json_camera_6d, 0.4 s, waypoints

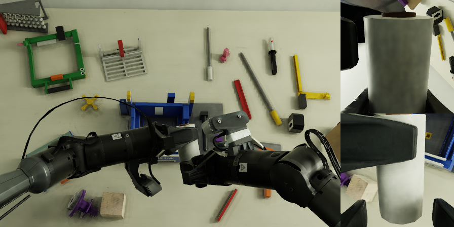R 53 93 658, -56 7 83, 81 -16 56, 57. L 31 41 679, 92 -16 36, -36 3 93, 40. Camera 849, 4 -42 -91
{"right": {"position": [0.053, 0.093, 0.658], "rotation": [-0.165, -0.986, -0.034, 0.812, -0.156, 0.563], "gripper": 0.057}, "left": {"position": [0.031, 0.041, 0.679], "rotation": [0.163, 0.986, 0.033, -0.358, 0.028, 0.933], "gripper": 0.040}}

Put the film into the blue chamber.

{"right": {"position": [0.044, 0.100, 0.676], "rotation": [-0.165, -0.986, -0.019, 0.813, -0.147, 0.563], "gripper": 0.057}, "left": {"position": [0.031, 0.041, 0.679], "rotation": [0.163, 0.986, 0.034, -0.356, 0.026, 0.934], "gripper": 0.000}}
